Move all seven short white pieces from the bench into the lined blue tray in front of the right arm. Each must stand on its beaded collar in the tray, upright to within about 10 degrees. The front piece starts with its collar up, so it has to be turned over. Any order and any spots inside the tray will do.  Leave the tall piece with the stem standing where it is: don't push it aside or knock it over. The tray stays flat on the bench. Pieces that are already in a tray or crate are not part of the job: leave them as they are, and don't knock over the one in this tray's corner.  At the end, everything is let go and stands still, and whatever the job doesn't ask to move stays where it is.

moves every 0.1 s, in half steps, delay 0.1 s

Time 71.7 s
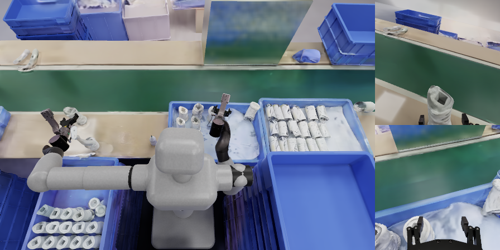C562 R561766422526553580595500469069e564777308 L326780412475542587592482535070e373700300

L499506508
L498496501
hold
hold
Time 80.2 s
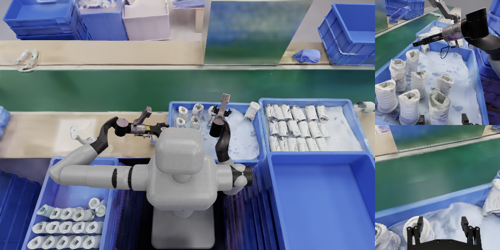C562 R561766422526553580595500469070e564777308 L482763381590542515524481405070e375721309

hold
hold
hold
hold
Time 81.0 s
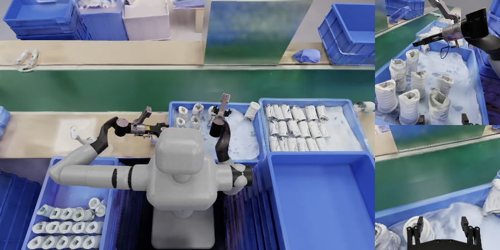C562 R561766422526553580595500469070e564777308 L482763381590542515524481405070e375721309

hold
hold
hold
hold
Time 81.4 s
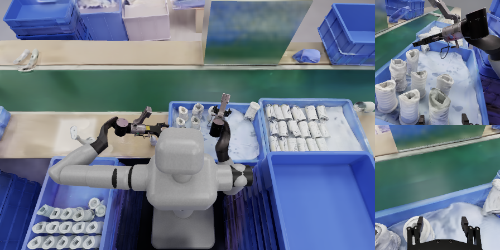C562 R561766422526553580595500469070e564777308 L482763381590542515524481405070e375721309

done
